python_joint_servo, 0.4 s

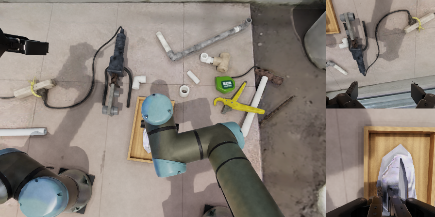R joints 117 -91 131 -131 -91 21, 291 11 59, 0 0 -100, -11 99 0, 9. L joints 73 -127 113 -103 -81 -15, 369 350 397, 46 2 -89, -2 100 2, 88. Camera 170 -29 885, 24 6 -97, 23 -97 0
right.servo_j([2.036, -1.585, 2.289, -2.280, -1.584, 0.362])
right.gripper.move(0.009)
left.servo_j([1.274, -2.218, 1.969, -1.791, -1.420, -0.263])
left.gripper.move(0.088)

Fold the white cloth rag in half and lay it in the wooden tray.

right.servo_j([2.014, -1.575, 2.320, -2.322, -1.584, 0.340])
right.gripper.move(0.000)
